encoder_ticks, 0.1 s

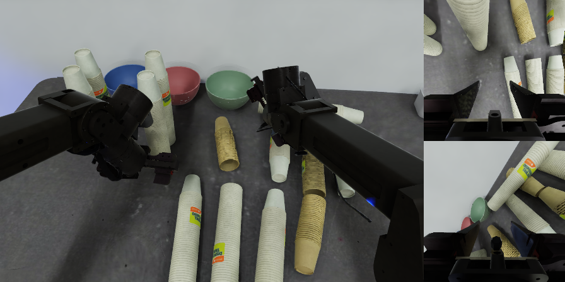R joints 20 130 110 -16 13 67, 609 -130 148, 80 5 -60, -48 -56 -68, 67. L joints -22 113 96 -51 3 -16, 421 114 109, 28 -19 -94, -16 -98 15, 67. Camera 72 -47 607, 68 7 -73, 10 -100 0
2270,3527,3297,1866,2201,2808,67,1796,3331,3135,1463,2081,1869,67

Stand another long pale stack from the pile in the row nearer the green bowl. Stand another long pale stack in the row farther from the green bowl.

2235,3547,3311,1869,2170,2893,66,1767,3402,3242,1341,2078,1819,66
